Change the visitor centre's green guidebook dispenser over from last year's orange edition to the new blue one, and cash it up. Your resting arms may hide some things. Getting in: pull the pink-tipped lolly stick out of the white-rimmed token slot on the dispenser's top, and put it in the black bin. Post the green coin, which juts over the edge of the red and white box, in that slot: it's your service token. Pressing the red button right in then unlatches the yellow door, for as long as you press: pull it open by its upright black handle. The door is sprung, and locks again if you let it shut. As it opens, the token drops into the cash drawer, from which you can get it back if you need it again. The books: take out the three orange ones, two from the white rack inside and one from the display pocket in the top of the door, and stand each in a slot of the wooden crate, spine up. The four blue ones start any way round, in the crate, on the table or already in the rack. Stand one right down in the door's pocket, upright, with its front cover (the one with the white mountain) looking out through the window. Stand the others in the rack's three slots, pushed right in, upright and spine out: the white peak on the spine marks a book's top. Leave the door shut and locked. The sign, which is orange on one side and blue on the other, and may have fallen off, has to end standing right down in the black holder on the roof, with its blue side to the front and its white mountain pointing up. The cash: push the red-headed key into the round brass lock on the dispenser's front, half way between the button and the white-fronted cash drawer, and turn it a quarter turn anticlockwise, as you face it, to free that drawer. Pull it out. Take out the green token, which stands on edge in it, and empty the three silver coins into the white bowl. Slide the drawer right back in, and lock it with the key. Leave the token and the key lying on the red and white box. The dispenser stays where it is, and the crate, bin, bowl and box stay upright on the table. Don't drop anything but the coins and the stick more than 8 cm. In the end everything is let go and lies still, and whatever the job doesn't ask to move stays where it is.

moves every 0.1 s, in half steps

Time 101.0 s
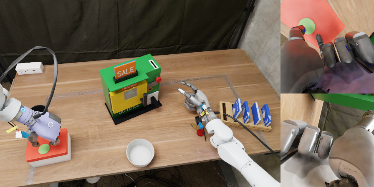C551 R548689413408493538471448419095e603661278 L406688346453587517587541528033e406572282

L510516503504530513500
L504518501503518509500
L502514500502508502500
L500514500
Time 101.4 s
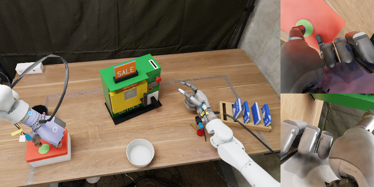C551 R548689413408493538471448419095e603661278 L407691346451584525587545519033e406571283

L500516498
L500516498
L500516500
L500510502500502500500
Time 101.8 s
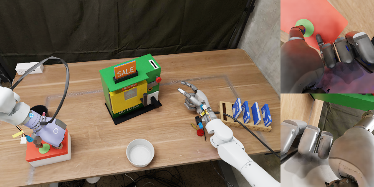C551 R548689413408493538471448419095e603661278 L407693346452584525587545519033e406573283

L500508500
L499508496
L499508496
L499508494
L499508494
L499508494
L499508494
L499508494
L499508494
L499508494
L499508494
L499508494
L499508494
L499508494e514482516
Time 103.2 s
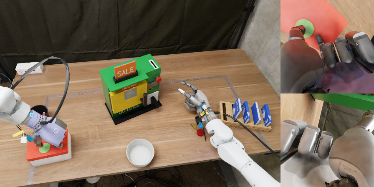C551 R548689413408493538471448419095e603661278 L408693347452584526588544519033e407572285

L499508494e532462531
L494508489e542456541
L486508484e546462541
L486508484e530476527
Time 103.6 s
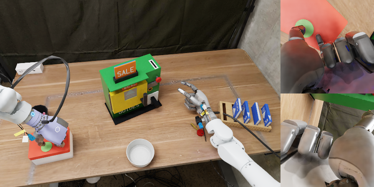C551 R548689413408493538471448419095e603661278 L409693348453584526588543519033e414565291

L486508484
L488508484
L488508484
L488508484
L488508484
L488508484
L490508484
L490508484
L488508484
L488508484
L490508484
L490508484
L488508484
L473508476
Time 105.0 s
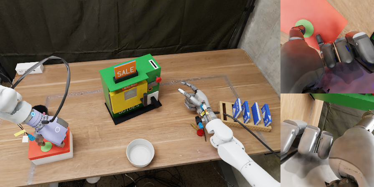C551 R548689413408493538471448419095e603661278 L408693348453584527588544518033e415564292

L459508466
L449508460
L449508460e465518462
L449508460e465520462
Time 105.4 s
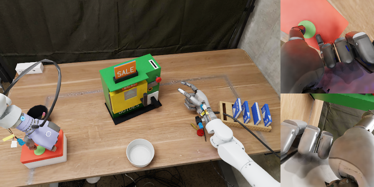C551 R548689413408493538471448419095e603661278 L402693344453584527588544518033e411566288

L453508463
L455508463
L451510460
L464508470e480516473
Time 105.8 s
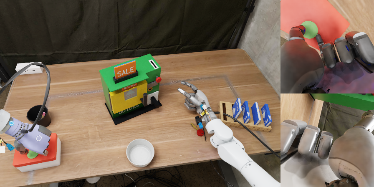C551 R548689413408493538471448419095e603661278 L394693339453584527588544518033e407567283

L477508478e483516479
L496500487
L503490492
L514480500505500493518
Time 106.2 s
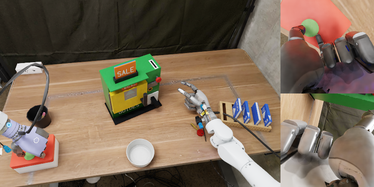C551 R548689413408493538471448419095e603661278 L393692338453584526588544518037e405569279

L522472515516504486518e470510443
L522478517519504483525e465524436
L525486520517502482519
L521490521516502486509
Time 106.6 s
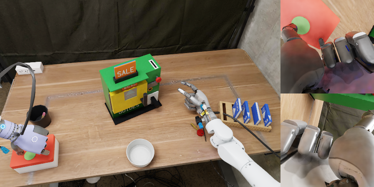C551 R548689413408493538471448419095e603661278 L397689340462585536592533520066e400572270

L510494512509502493500
L509494507507500495518e488524474
L511494508507502493518e486528472
L517496511510502489508
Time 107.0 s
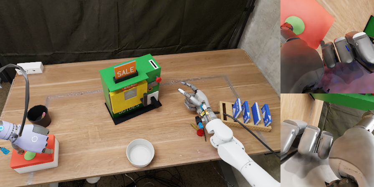C551 R548689413408493538471448419095e603661278 L399689342466585541594528520083e398575266

L514496512510502489500
L511498508507500493500
L503498505
L502498502
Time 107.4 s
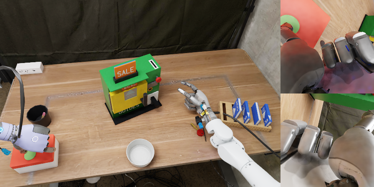C551 R548689413408493538471448419095e603661278 L401689343470584544595523520083e397577264

L500496502
L500496502
L500496502
hold
hold
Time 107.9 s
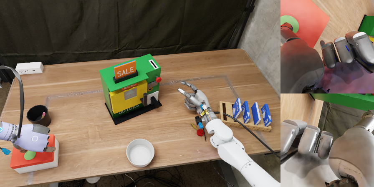C551 R548689413408493538471448419095e603661278 L401688343470584545595523521083e397577264

hold
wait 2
L504514501498504500500
L508526499498508500500
L508524501500508500500
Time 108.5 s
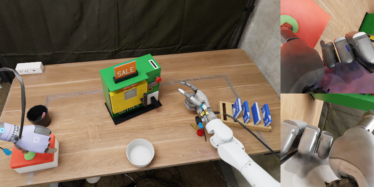C551 R548689413408493538471448419095e603661278 L402691343471584545596523517083e398578266

L504520501
L500518502
L500518502
L500510502
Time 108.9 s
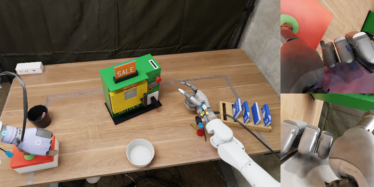C551 R548689413408493538471448419095e603661278 L402694343472584546596523516083e398579267

L502510502
L501512504
L502508502
L500506502
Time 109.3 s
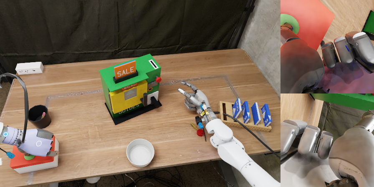C551 R548689413408493538471448419095e603661278 L402696343472584546596523516083e398580268

L500508502
L500508502
L500508498
L501508496
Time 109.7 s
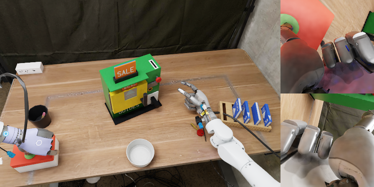C551 R548689413408493538471448419095e603661278 L402696344472584547596523516083e398580268

L501508496
L501508496
L501508494
L501508494
L501508494
L501508494
L501508494
L501508494
L501508494
L501508494
L501508494
L501508494
L501506494
L503504494497500504500
L507506493497500506489
L511506492497500506489
L516506490497500508486
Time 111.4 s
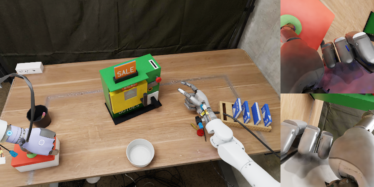C551 R548689413408493538471448419095e603661278 L403696344468583546595527517072e398579268

L518508489495500507491
L518508489495500509488
L516508488494500511491
L516508488496500514488
